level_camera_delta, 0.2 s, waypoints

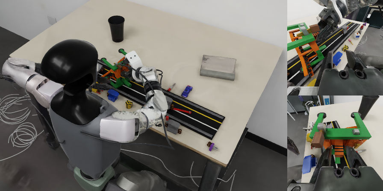R -77 840 915, -58 49 65, 75 0 66, 34. L -143 828 828, 90 42 8, 9 -1 -100, 32. Camera 923, 0 73 68, 100 0 0

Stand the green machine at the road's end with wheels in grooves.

R500500500500500500499 L500500500500500500501
